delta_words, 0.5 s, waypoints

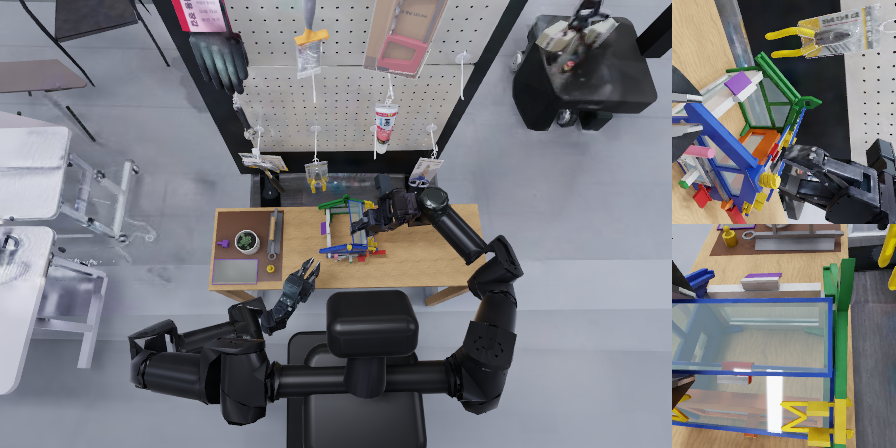R 79 1138 354, -49 87 -10, 87 50 5, 56. L -73 1150 246, 46 33 82, 87 0 -48, 17. Camera 1354, 0 95 32, 100 0 0

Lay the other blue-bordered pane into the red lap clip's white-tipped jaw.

R left 7 down 9 away 3 tipaway 1 cw 1 close 41 L right 0 tipaway 0
